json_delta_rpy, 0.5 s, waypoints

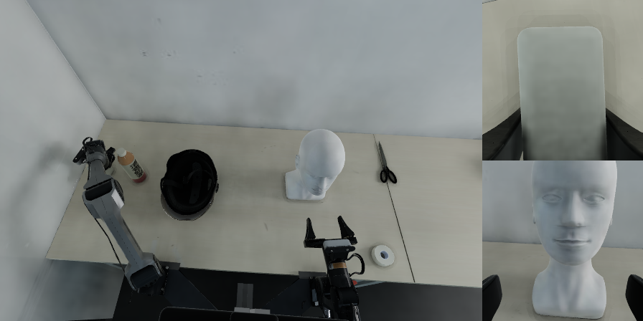R 187 -274 208, 99 12 -5, 12 -99 -1, 98. L 416 622 34, 9 30 -95, 96 -27 1, 51. Camera -85 -1 1012, 52 2 -86, 6 -100 2

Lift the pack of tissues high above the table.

{"left": {"position": {"x": -6.9, "y": -18.7, "z": 111.5}, "rotation": {"roll": 3.6, "pitch": -2.0, "yaw": -13.1}, "grip": 0.11}}
